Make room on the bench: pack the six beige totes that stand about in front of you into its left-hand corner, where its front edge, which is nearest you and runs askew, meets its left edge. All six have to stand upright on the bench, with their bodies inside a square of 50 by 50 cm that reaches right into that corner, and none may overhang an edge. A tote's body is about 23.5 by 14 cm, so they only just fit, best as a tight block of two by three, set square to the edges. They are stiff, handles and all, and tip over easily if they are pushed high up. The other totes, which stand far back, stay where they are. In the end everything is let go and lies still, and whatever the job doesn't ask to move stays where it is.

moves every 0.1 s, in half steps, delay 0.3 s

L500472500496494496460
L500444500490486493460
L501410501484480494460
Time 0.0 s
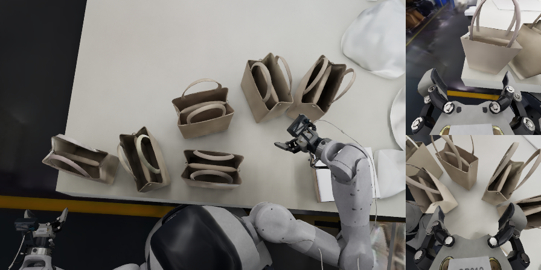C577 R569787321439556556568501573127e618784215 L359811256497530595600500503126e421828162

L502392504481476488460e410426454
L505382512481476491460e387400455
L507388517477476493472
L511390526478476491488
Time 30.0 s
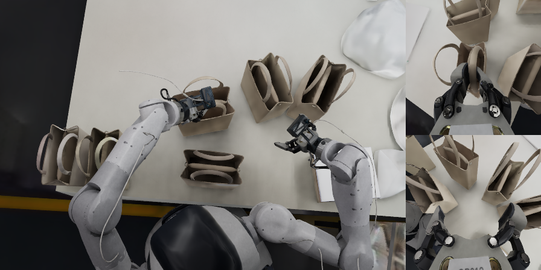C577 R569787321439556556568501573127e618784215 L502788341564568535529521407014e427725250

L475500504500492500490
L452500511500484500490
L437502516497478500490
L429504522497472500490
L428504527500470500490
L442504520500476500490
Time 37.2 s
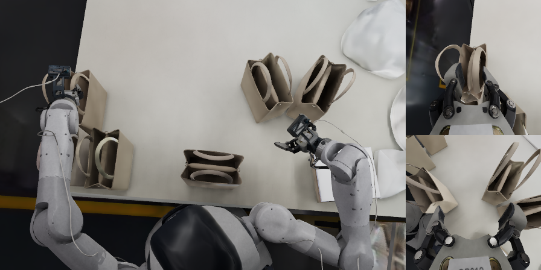C577 R569787321439556556568501573127e618784215 L377792363482566573598521505041e400732241

L513448501
L517418505
L520408505
L514440505
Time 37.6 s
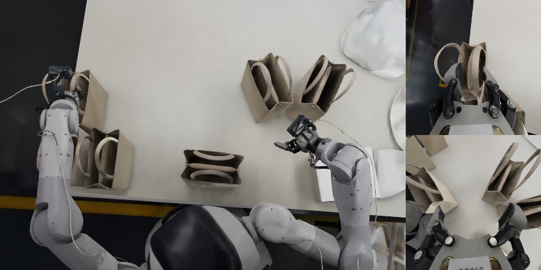C577 R569787321439556556568501573127e618784215 L377790362482567572598521505041e401732240

L507474504
hold
hold
hold
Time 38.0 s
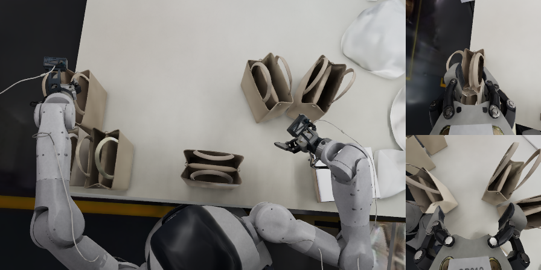C577 R569787321439556556568501573127e618784215 L380777363482566573598521505041e403727239

hold
L524502503499506499500e504498501
L585506506496524496500e509494502
L672510506493548493500e517490505
L749512492488570492500e524486506
L804510460485588492500e529484507
L831504415484600491500e532482507
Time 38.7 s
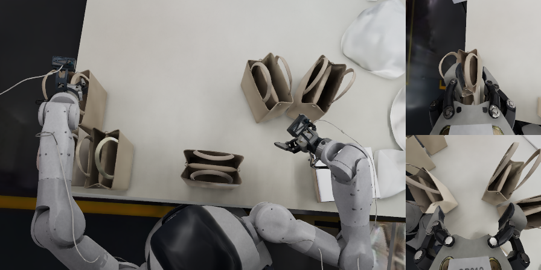C577 R569787321439556556568501573127e618784215 L391778364492568573598519493041e404727240

L703498435491560495500e520488502
L692496406491564498500e520486502
L731496347487590499500e526484501
L677494382493564499500e523488502
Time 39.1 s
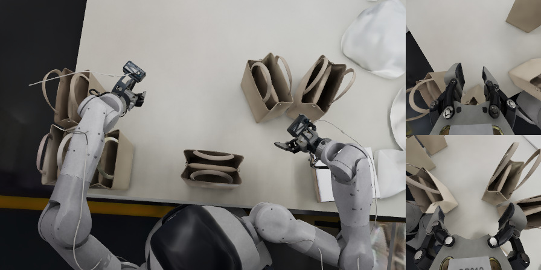C577 R569787321439556556568501573127e618784215 L448780353535574557578510438041e410724241

L643494373494560500500e518488500
L645496332492578503500e521488500
L648496307490584505500e528486501
L595498349495562506500e521490500
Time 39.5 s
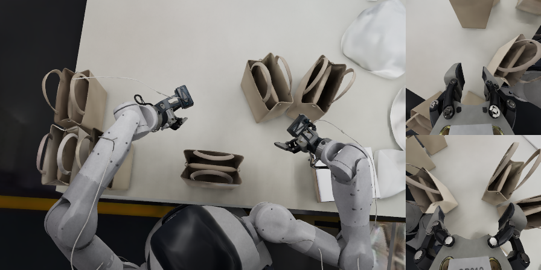C577 R569787321439556556568501573127e618784215 L484780330557577529540505409041e414721241

L549498409499536504500e511494499
L519498464499516501500e504498498
L504500493
hold
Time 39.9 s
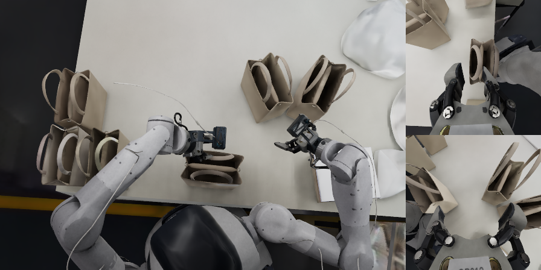C577 R569787321439556556568501573127e618784215 L508780298560580496493500400041e418719241

hold
hold
L500518500
L500536500
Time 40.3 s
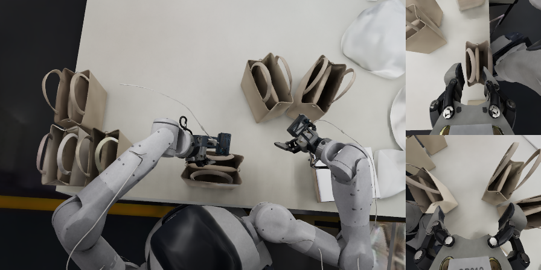C577 R569787321439556556568501573127e618784215 L509779295560580493488500401041e418719242

L500552497
L500556497
L499538499
L499528499e504500501
L500528500e506498500
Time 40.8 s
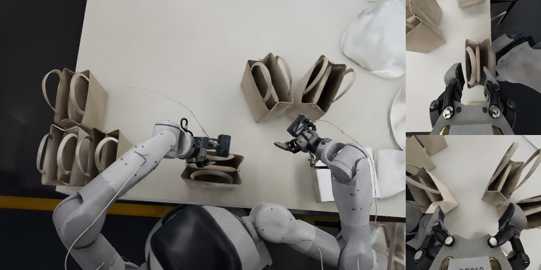C577 R569787321439556556568501573127e618784215 L509787295559580493488500401041e418722243

L497528500
L500518500
L500510500500500500460
L500506497500500500460
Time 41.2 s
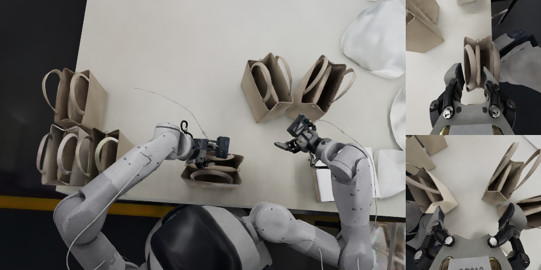C577 R569787321439556556568501573127e618784215 L509793295560580493488500401041e417723245

L500502500500498500473
L500502500500498500486
L497502500500500500486
L497502500500500500486
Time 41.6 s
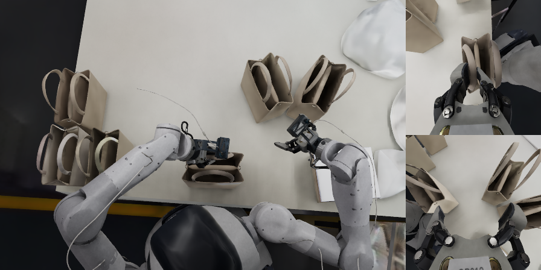C577 R569787321439556556568501573127e618784215 L509794295560580493488500401015e417724245

L497494500
L499488501
L500472500
L501458501
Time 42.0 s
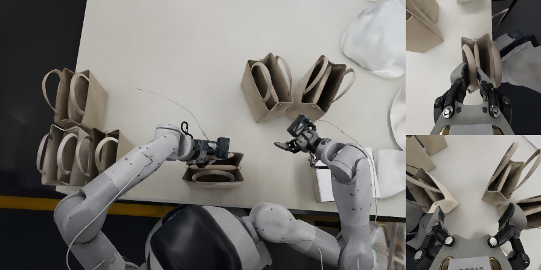C577 R569787321439556556568501573127e618784215 L509794295560580493489500401015e417723245

L504466504
L503482505e507488493
L503492503
L504494501
